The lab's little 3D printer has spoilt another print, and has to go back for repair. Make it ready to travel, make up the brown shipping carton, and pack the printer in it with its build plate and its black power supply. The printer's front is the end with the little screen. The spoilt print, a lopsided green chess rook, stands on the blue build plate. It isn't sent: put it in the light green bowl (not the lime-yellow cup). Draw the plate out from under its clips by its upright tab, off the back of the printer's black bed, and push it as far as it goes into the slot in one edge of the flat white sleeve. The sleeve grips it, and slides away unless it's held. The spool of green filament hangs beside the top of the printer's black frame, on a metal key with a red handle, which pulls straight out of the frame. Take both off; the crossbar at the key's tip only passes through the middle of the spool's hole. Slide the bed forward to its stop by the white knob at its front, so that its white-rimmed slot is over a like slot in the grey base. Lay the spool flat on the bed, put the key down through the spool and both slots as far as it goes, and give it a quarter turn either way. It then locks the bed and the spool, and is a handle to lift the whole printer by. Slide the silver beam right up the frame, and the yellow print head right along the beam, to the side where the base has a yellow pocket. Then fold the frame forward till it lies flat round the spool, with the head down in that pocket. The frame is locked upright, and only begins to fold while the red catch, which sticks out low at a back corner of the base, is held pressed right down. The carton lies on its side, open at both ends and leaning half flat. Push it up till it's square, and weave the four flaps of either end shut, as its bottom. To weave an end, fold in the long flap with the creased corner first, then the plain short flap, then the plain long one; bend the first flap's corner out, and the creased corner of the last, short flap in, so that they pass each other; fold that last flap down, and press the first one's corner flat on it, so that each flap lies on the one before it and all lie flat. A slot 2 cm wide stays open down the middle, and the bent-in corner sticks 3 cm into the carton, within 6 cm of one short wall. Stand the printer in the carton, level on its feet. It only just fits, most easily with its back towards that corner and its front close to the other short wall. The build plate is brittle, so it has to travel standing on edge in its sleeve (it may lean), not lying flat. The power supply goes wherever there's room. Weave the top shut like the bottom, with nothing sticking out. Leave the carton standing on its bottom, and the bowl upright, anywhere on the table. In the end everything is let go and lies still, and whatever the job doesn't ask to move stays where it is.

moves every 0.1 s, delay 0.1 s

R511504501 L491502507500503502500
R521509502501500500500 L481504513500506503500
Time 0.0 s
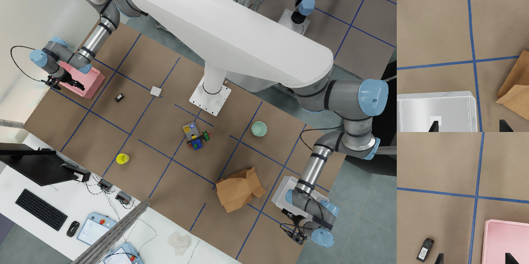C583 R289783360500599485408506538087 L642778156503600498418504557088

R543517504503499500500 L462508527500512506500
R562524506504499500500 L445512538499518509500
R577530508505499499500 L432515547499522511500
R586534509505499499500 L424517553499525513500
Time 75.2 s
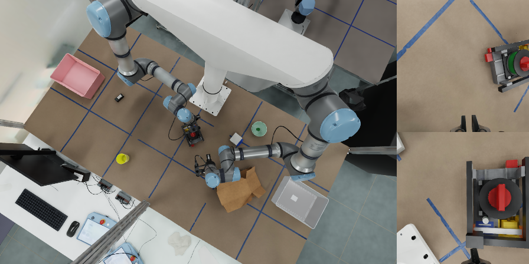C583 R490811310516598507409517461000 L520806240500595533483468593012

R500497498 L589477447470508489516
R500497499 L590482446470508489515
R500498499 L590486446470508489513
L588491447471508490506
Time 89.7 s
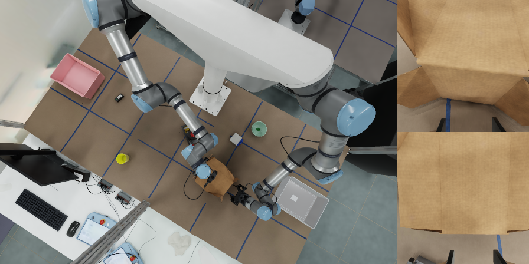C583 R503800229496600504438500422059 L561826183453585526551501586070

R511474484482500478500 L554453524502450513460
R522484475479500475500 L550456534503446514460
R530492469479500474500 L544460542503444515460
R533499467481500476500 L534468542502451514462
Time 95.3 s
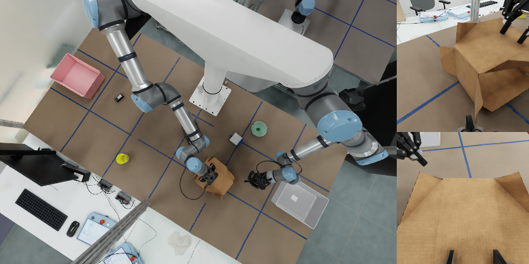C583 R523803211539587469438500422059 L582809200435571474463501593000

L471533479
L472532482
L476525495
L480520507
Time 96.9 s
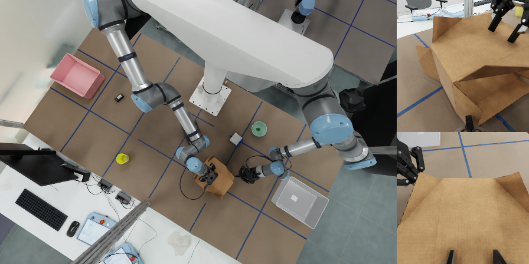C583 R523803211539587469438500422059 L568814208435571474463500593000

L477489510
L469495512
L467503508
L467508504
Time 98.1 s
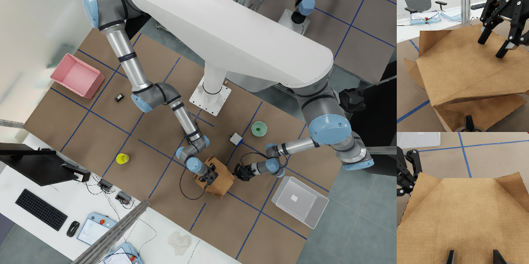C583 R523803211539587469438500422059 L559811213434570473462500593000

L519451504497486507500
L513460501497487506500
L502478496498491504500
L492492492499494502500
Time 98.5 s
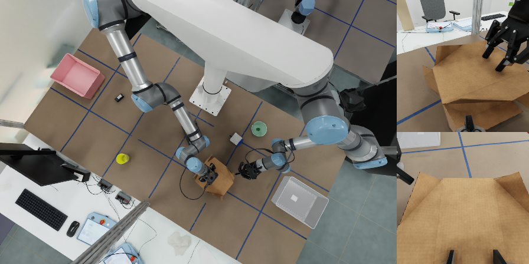C583 R523803211539587469438500422059 L564798214434566463451500587000

L482494487499497501500
L475491483
L468492481
L464494480
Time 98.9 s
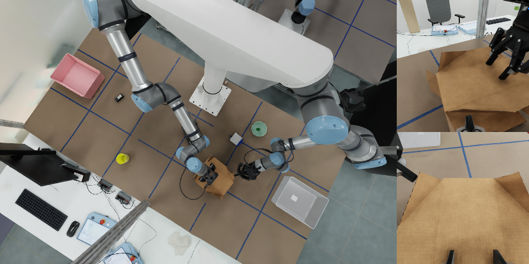C583 R523803211539587469438500422059 L561796212435565460448500585000

L467498483
L472502486
L487498494
L501493502
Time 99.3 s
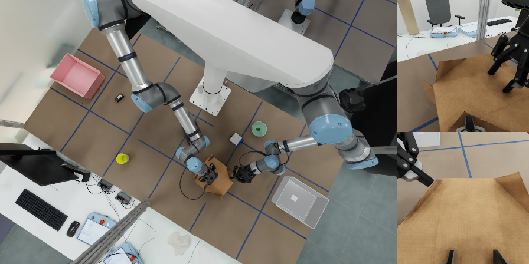C583 R523803211539587469438500422059 L553795208435564460448500585000

L509490506
L512488508
L510491507
L507494505
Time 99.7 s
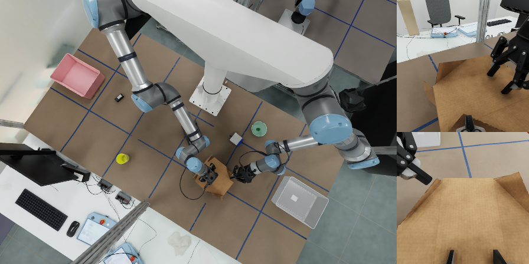C583 R523803211539587469438500422059 L554793209435564460448500585000

L504497503
L502498501
hold
hold
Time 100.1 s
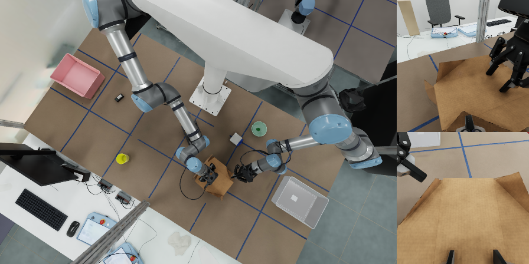C583 R523803211539587469438500422059 L556792210435564460448500585000

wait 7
L495492506501497499500
L490485512501495499500
L484478520502491498500
L480474527502489498500
L473477536503484497500
L467482543503481496500
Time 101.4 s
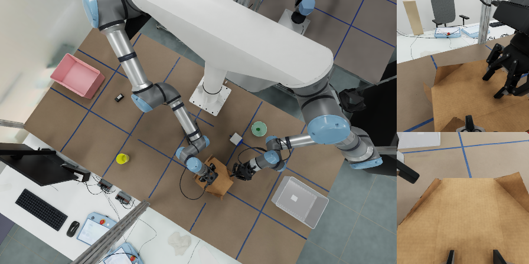C583 R523803211539587469438500422059 L552787213438566457442500582000

L466493544503480496500
L466503544503481496500
L469514539503483497500
L472523535502485497500
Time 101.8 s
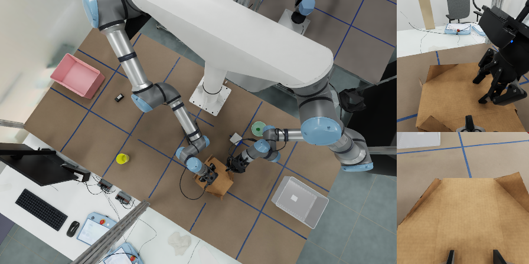C583 R523803211539587469438500422059 L544785223448569449430500571000

L475528523502489498500
L477531512501492499500
L485532507501495499500
L492534505
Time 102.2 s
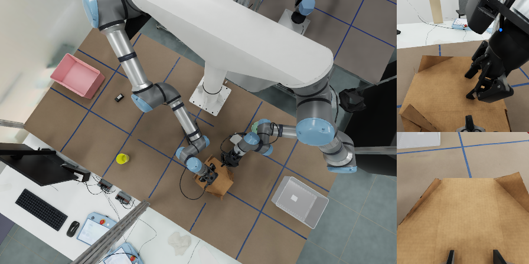C583 R523803211539587469438500422059 L538790229454570446423500564000

L498541506
L502549507
L499552502
L495554496
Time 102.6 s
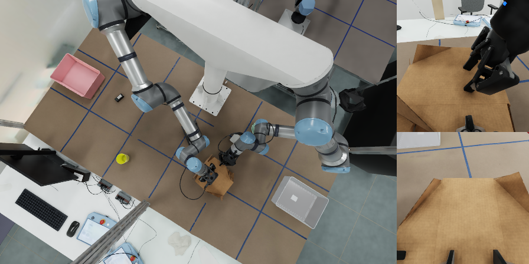C583 R523803211539587469438500422059 L537798230456571445422500562000

L489547489
L485540483
L485529483
L486521483
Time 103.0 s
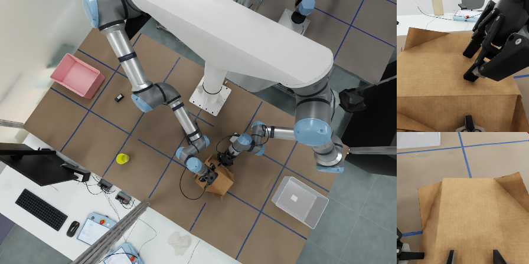C583 R523803211539587469438500422059 L535811228456571445422500562000

L496509496
L505501508
L510495521498499501500
L512492532497499502500
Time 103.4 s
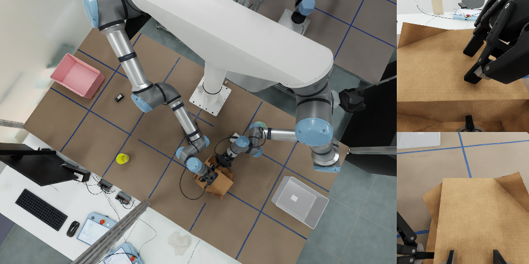C583 R523803211539587469438500422059 L533814226456571445422500562000

L510491541494497504500
L507491548492496505500
L501494552490495507500
L496496554488494508500
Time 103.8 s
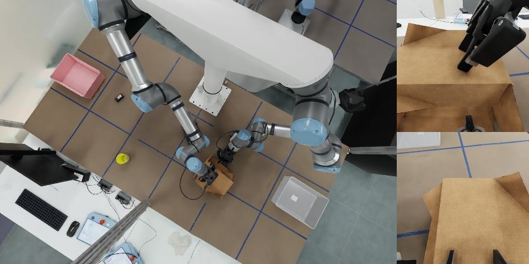C583 R523803211539587469438500422059 L535813235456567441420501560000

L485503552486493510500
L474508551484492511500
L467513541485492511500
L463518531486492510500
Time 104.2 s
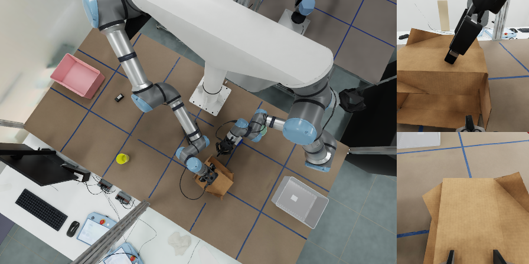C583 R523803211539587469438500422059 L532813246455557431417501555000

L459521519487493509500
L457524510488494509500
L461524498491495507500
L466522490493497505500
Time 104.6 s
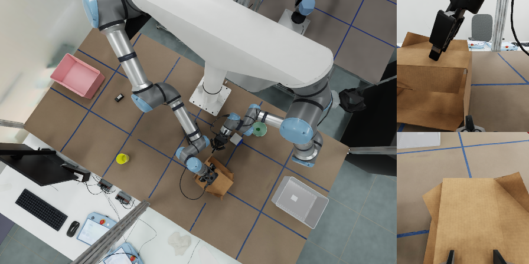C583 R523803211539587469438500422059 L524817251456546423414501550000

L481518483496498503500
L494513479498499502500
L509509477
L520506477
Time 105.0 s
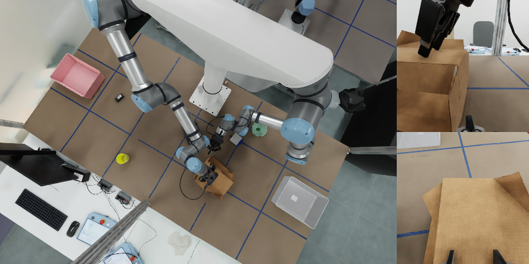C583 R523803211539587469438500422059 L517822248456540419412500548000

L525504468
L527502460
L520501456
L512501455
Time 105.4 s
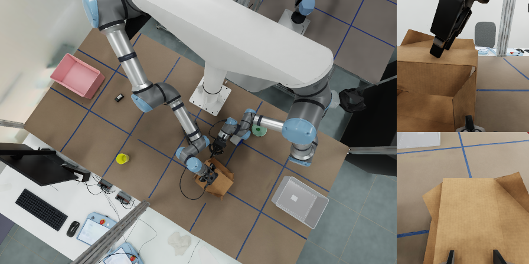C583 R523803211539587469438500422059 L523823241456539419412499548000

L505501462
L500501470
L505499488
L511498504
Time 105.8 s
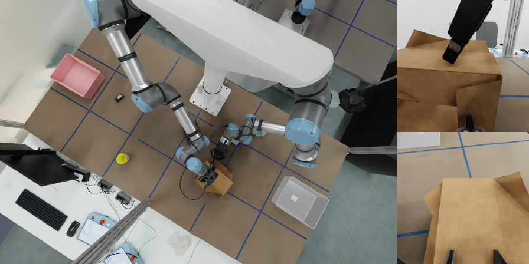C583 R523803211539587469438500422059 L525823232456539419412499548000

L523502513505503496500
L533507516510505493500
L549517515519510486500
L562526513526513481500
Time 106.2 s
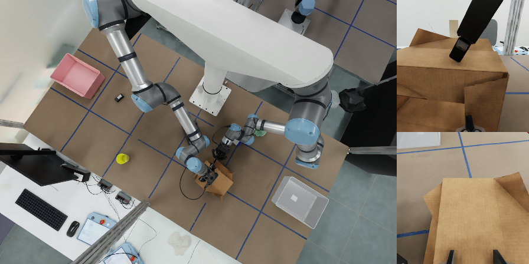C583 R523803211539587469438500422059 L528823232456541420413500549000

L562529510528514481500
L557528506526513482500
L539527500520510487500
L521526494514507491500
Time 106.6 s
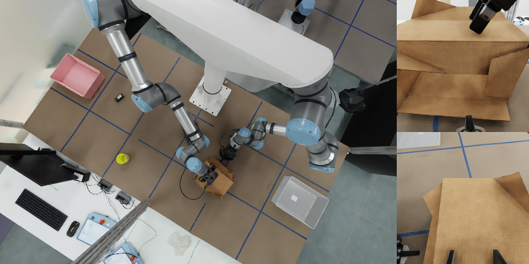C583 R523803211539587469438500422059 L542829235456563436418501557000

L506521488508505495500
L495518484504503497500
L488512481502502498500
L484507480
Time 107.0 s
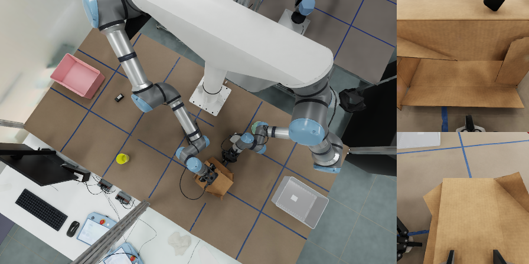C583 R523803211539587469438500422059 L546835233457572446422500562000

L483499479
L482493479
L480486477
L479481476
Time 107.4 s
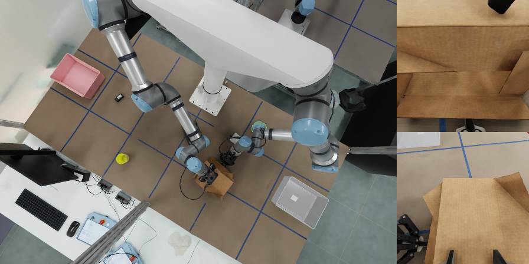C583 R523803211539587469438500422059 L543835228457573447422500563000

L481483478
L483486481
L492487494
L502488505
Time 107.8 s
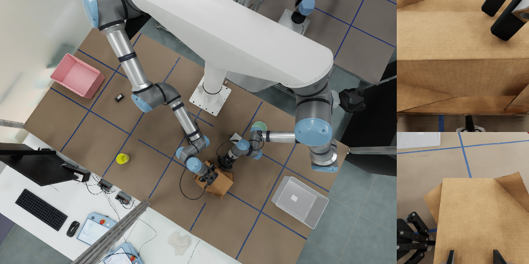C583 R523803211539587469438500422059 L539832223458573447422500563000

L507489511
L511491514
L509494512
L506496509
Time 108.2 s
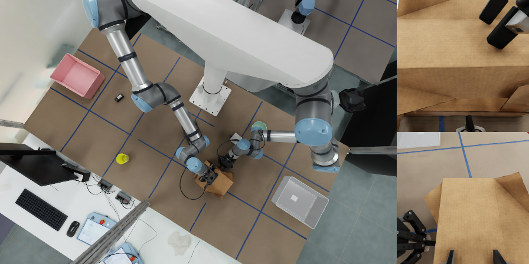C583 R523803211539587469438500422059 L539829223457573447422500563000

L504498505
L502500503
L501500502
L501501502
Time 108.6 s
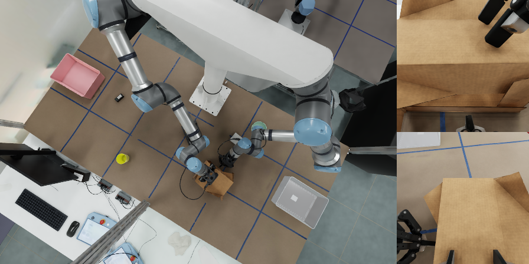C583 R523803211539587469438500422059 L540828225457573447422500563000

hold
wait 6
L510496501499501501500
L520491503499503502500
L533486505498506503500
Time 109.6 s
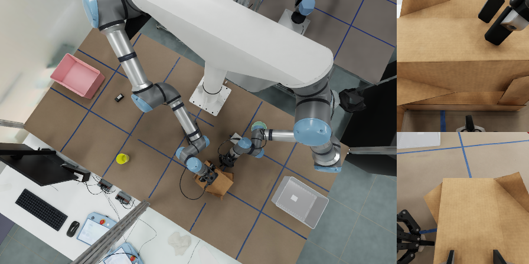C583 R523803211539587469438500422059 L541828226457573447422500563000

L543482506497509504500
L550481503496511505500
L554480499495512506500
L556482490494514507500
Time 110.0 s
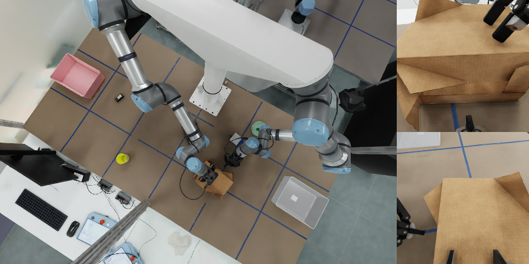C583 R523803211539587469438500422059 L549825227453571448425500567000

L558485482493516508500
L552491471493517507500
L546496464493517507500
L535502457494515507500
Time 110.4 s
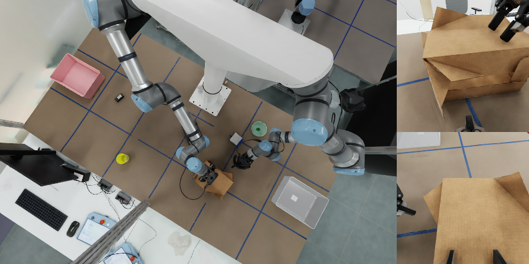C583 R523803211539587469438500422059 L563821223441565451435499576000

L526506453494514506500
L512511458496511505500
L500514464497508504500
L489514477498505503500
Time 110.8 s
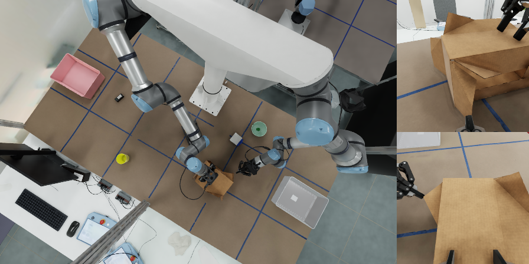C583 R523803211539587469438500422059 L570822213433559456445500583000

L481512488499503502500
L468508498
L458505505
L454503503
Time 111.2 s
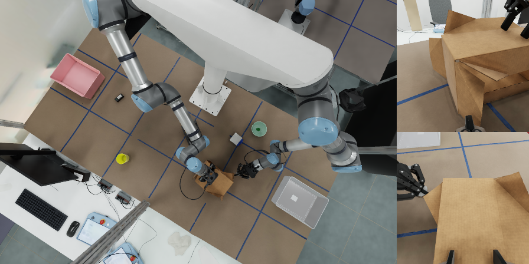C583 R523803211539587469438500422059 L566825209430558457447500585000

L454502499
L461500495
L469500493
L487496501
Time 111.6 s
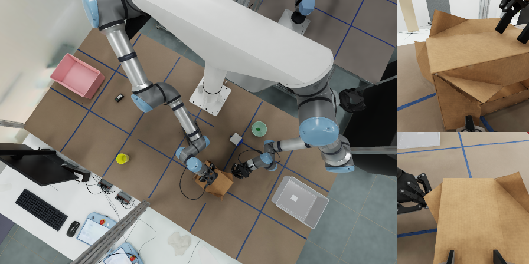C583 R523803211539587469438500422059 L556826209430557457448499585000

L503493509
L513484516501499498500
L520477521502498496500
L522469522504497494500
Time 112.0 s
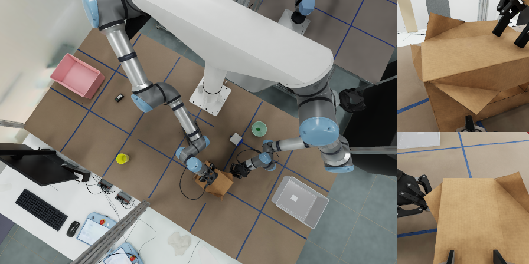C583 R523803211539587469438500422059 L555824211430558457448500585000

L522463522505496492500
L519457519507494490500
L516452518508493488500
L508451511510492486500
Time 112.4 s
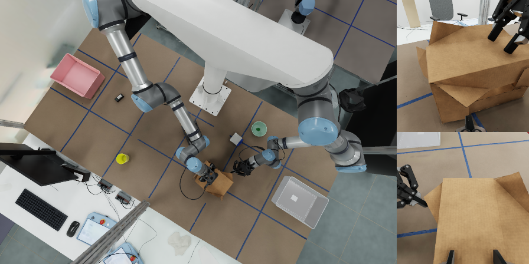C583 R523803211539587469438500422059 L560816216435564458445499583000

L501451505511491485500
L490459496511490485500
L482466489511490485500
L477482484509492488500
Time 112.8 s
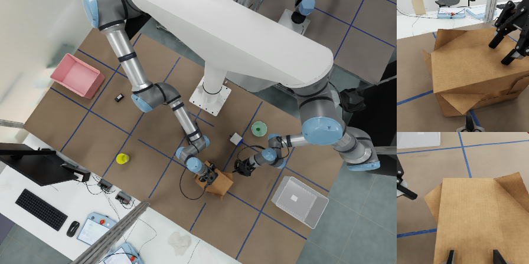C583 R523803211539587469438500422059 L560805217447574459439500579000

L474496481507494491500
L482508485505496494500
L489517489503498496500
L501527490502499498500
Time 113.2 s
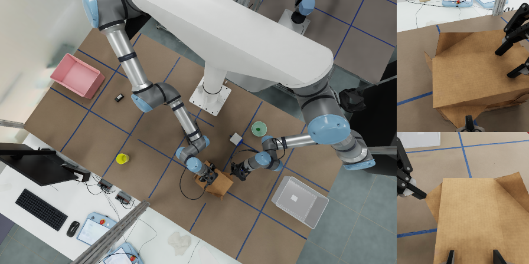C583 R523803211539587469438500422059 L555803214456581462435500576000

L509534490
L509536485
L507536482
L502529481
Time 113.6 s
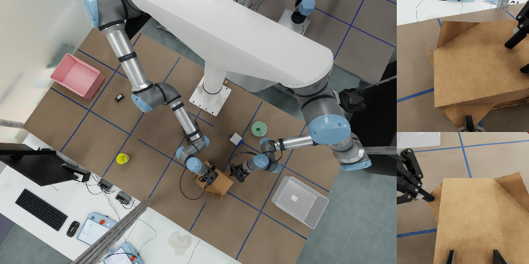C583 R523803211539587469438500422059 L556809211457582462434500575000

L499522482
L498514486
L498508491
L498504494
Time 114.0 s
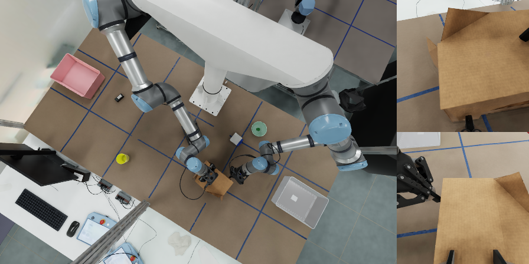C583 R523803211539587469438500422059 L557816207457582463434500575000

L499502497
L499500498
hold
hold
